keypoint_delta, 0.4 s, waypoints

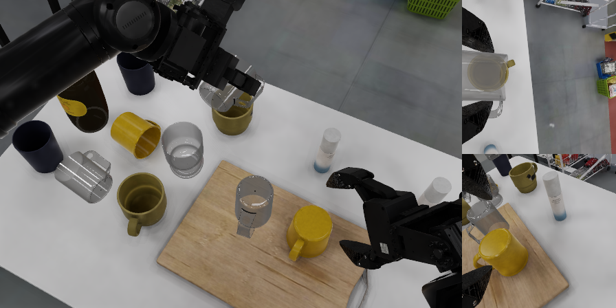R 165 713 308, -41 78 46, 24 58 -77, 92. L 5 669 555, 30 83 47, 83 2 -56, 68. Camera 837, 0 86 51, 100 0 0

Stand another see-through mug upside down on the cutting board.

R488492484486473508562497566 L605464421488489513556503466
